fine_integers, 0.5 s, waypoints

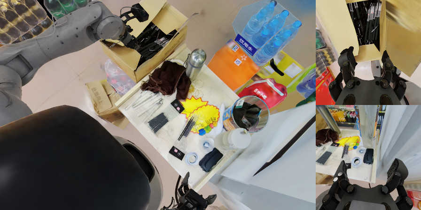R 255 -242 132, 96 13 -26, 13 -99 -2, 121. L 447 347 184, 33 -9 -94, -9 -99 6, 75. Camera 217 -46 1083, 13 15 -98, 72 -70 -1
25481,-24228,13196,-24189,-1459,-18501,12060,44706,34709,18371,30218,-1275,5184,7529

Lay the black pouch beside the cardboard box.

25481,-24228,13196,-24189,-1459,-18501,12060,42805,34946,20331,30782,-1004,5529,12035
